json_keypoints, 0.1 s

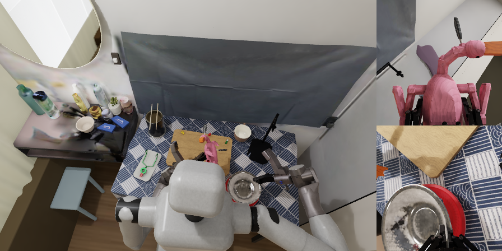R 261 -310 123, 21 52 -83, 54 -77 -34, 3. L 322 -64 278, 27 -75 60, -73 24 64, 62. Camera -181 10 1243, 56 4 -83, 7 -100 0
{"right": {"points": [235.6, -372.4, 222.3, 254.5, -301.7, 126.6, 266.7, -319.0, 118.9]}, "left": {"points": [288.8, 26.8, 205.9, 291.8, -53.8, 303.7, 351.5, -73.5, 251.5]}}

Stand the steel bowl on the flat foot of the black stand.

{"right": {"points": [235.5, -372.3, 235.1, 255.4, -302.7, 138.9, 266.2, -318.1, 132.1]}, "left": {"points": [288.8, 26.4, 205.6, 306.5, -58.9, 290.5, 336.6, -68.9, 264.3]}}
